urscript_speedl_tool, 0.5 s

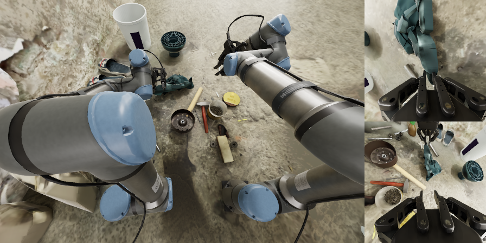R 184 550 536, -51 85 17, -15 -27 95, 34. L -180 686 531, 0 96 26, 5 26 -96, 18. Camera 769, 0 92 40, 100 0 0

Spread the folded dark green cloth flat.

speedl(in_tool([-0.041, 0.020, -0.036, 0.07, 0.08, 0.08]), a=5) # right
rq_move(158) # right
speedl(in_tool([0.000, 0.000, 0.000, 0.00, 0.00, 0.00]), a=5) # left
rq_move(255) # left
